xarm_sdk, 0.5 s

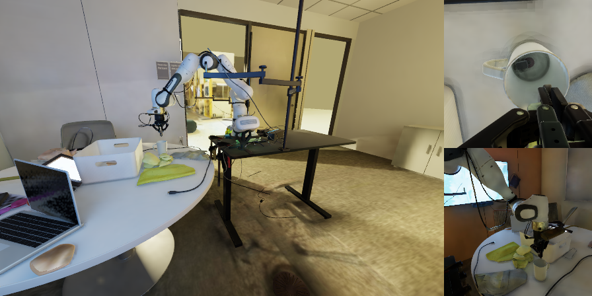R 622 -145 169, 2 -1 -100, -100 -2 -2, 8. Camera 519 1218 445, -28 -91 -30, -96 29 0
arm.set_servo_cartesian([622.2, -145.1, 168.8, -179.1, -0.7, -88.6])
arm.set_gripper_position(75)

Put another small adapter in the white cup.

arm.set_servo_cartesian([623.4, -141.2, 157.8, -180.3, -0.1, -88.1])
arm.set_gripper_position(4)
